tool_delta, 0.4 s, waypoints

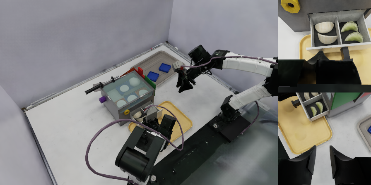R 213 730 660, -73 67 -15, -19 1 98, 34. L 28 844 499, -47 42 78, 86 2 51, 0. Camera 903, 0 76 65, 100 0 0

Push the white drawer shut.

R503500499500500500501 L532508551495502499500
